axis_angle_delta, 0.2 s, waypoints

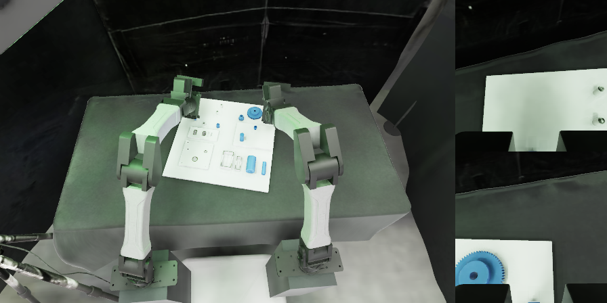R 525 -211 32, 69 -15 -71, -21 -98 0, 10. L 574 87 40, 68 -22 -70, -31 -95 -1, 6. Camera -117 -12 889, 51 -2 -86, -7 -100 -2

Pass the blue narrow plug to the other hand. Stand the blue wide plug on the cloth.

right position: -0.1 0.0 0.6; rotation: 0.04 1.00 0.00 0.5; gripper: 0.3
left position: -0.1 0.0 0.9; rotation: -0.10 0.99 -0.05 0.3; gripper: 0.0
